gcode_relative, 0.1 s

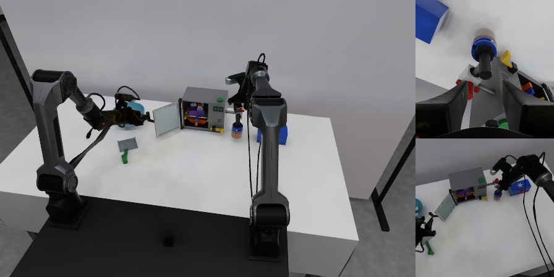R 522 -181 184, 29 20 -94, -59 81 0, 39. L 448 220 149, 80 -38 -46, 43 90 0, 35. Camera -498 -229 888, 75 13 -65, 18 -98 0

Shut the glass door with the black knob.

T1 G91 G1 X0.0 Y0.0 Z0.0 A0.0 B0.0 C0.0 S39.3
T2 G91 G1 X0.8 Y-0.5 Z-0.4 A0.0 B0.0 C0.0 S34.3
